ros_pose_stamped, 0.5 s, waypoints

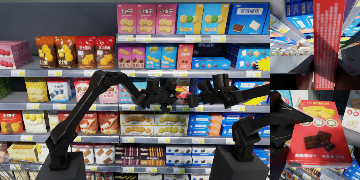R 282 -242 128, 82 42 -38, 45 -89 -1, 85. L 336 -187 119, 39 -92 -9, -7 -13 99, 18. Camera -554 105 538, 92 -5 -39, -6 -100 0
right_pose: {position: {x: 0.2819, y: -0.2417, z: 0.1281}, orientation: {x: -0.809, y: -0.191, z: -0.540, w: 0.131}}
right_gripper: {position: 0.0853}
left_pose: {position: {x: 0.3359, y: -0.1873, z: 0.1189}, orientation: {x: 0.732, y: 0.106, z: 0.173, w: 0.651}}
left_gripper: {position: 0.0184}

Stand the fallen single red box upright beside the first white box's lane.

right_pose: {position: {x: 0.2704, y: -0.2561, z: 0.1379}, orientation: {x: -0.809, y: -0.190, z: -0.541, w: 0.129}}
right_gripper: {position: 0.0860}
left_pose: {position: {x: 0.3358, y: -0.1873, z: 0.1188}, orientation: {x: 0.732, y: 0.106, z: 0.172, w: 0.650}}
left_gripper: {position: 0.0125}
